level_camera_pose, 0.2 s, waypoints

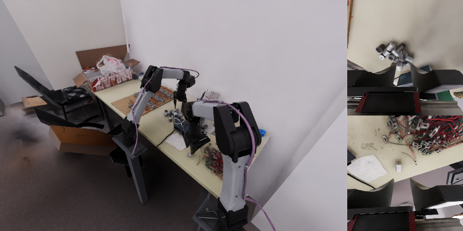R 88 574 498, 16 99 5, 40 -2 -92, 48. L 34 577 894, -15 98 15, 99 15 3, 44. Camera 647, 0 59 81, 100 0 0
R522644375516599505540498408048 L509644473485598515599515503044

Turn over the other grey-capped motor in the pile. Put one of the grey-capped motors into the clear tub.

R522644375516599505540498408047 L507646473485598516599514501044
